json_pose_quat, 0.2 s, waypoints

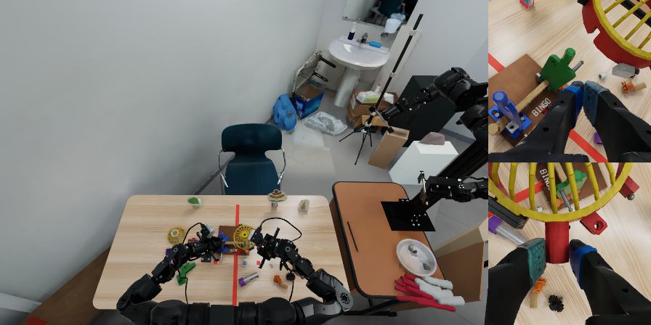R 282 -127 272, 38 38 -84, 86 -48 17, 15. L 307 27 261, 42 -77 -47, -77 -58 26, 0. Camera -68 -62 1273, 62 0 -78, -1 -100 -1
{"right": {"position": [0.282, -0.127, 0.272], "rotation": [0.063, -0.816, -0.505, -0.274], "gripper": 0.015}, "left": {"position": [0.307, 0.027, 0.261], "rotation": [0.327, 0.795, -0.321, 0.398], "gripper": 0.000}}

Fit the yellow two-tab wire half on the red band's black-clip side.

{"right": {"rotation": [0.063, -0.816, -0.505, -0.273], "gripper": 0.000}, "left": {"position": [0.308, 0.035, 0.197], "rotation": [0.331, 0.832, -0.198, 0.398]}}
